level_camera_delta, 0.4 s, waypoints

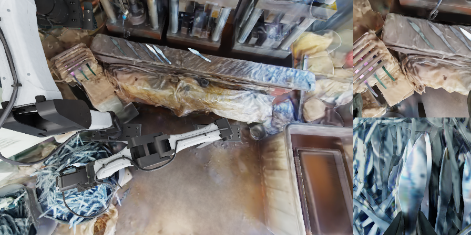R -404 797 -71, -60 78 -17, -27 0 96, 14. L -282 385 408, -2 87 50, 100 1 1, 98. Camera 1216, 5 96 29, 100 -5 0

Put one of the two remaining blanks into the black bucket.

R497499503501502502486 L500500500
